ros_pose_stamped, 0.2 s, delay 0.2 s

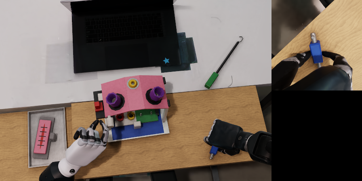R 362 -252 10, -7 1 -100, 59 81 -3, 19, tips 10 93 161, 10 138 177, -5 100 117, -19 108 113, -38 117 111. L 408 98 169, 96 -27 -5, -18 -74 65, 5, tips 11 108 156, 11 144 158, 26 112 111, 34 109 111, 57 108 108. Camera 117 6 1117, 37 -1 -93, -3 -100 0
right_pose: {position: {x: 0.3620, y: -0.2517, z: 0.0100}, orientation: {x: -0.312, y: -0.950, z: 0.008, w: 0.032}}
right_gripper: {position: 0.0193}
right_thumb: {thumb_x: 0.0102, thumb_y: 0.0934, thumb_z: 0.1614}
right_index: {index_x: 0.0100, index_y: 0.1383, index_z: 0.1766}
right_middle: {middle_x: -0.0049, middle_y: 0.1005, middle_z: 0.1173}
right_ring: {ring_x: -0.0194, ring_y: 0.1083, ring_z: 0.1130}
right_little: {little_x: -0.0383, little_y: 0.1173, little_z: 0.1106}
left_pose: {position: {x: 0.4078, y: 0.0983, z: 0.1691}, orientation: {x: 0.707, y: 0.154, z: 0.610, w: 0.324}}
left_gripper: {position: 0.0051}
left_thumb: {thumb_x: 0.0110, thumb_y: 0.1085, thumb_z: 0.1562}
left_index: {index_x: 0.0115, index_y: 0.1436, index_z: 0.1582}
left_middle: {middle_x: 0.0258, middle_y: 0.1122, middle_z: 0.1109}
left_ring: {ring_x: 0.0342, ring_y: 0.1088, ring_z: 0.1107}
left_little: {little_x: 0.0574, little_y: 0.1078, little_z: 0.1076}

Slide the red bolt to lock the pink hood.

right_pose: {position: {x: 0.3609, y: -0.2532, z: 0.0082}, orientation: {x: -0.313, y: -0.949, z: 0.010, w: 0.034}}
right_gripper: {position: 0.0000}
right_index: {index_x: 0.0100, index_y: 0.1382, index_z: 0.1765}
left_pose: {position: {x: 0.4388, y: 0.1040, z: 0.1723}, orientation: {x: 0.738, y: 0.051, z: 0.595, w: 0.313}}
left_gripper: {position: 0.0049}
